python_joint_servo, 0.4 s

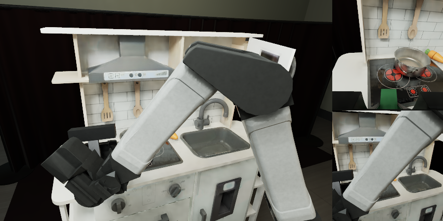R joints 63 116 61 12 70 37, 324 300 59, 95 -20 -24, -19 -98 8, 23. Camera -146 322 424, 86 -34 -39, -35 -94 4
arm.servo_j([1.093, 2.025, 1.058, 0.212, 1.214, 0.638])
arm.gripper.move(0.023)

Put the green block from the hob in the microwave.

arm.servo_j([1.094, 1.986, 1.083, 0.216, 1.217, 0.633])
arm.gripper.move(0.000)
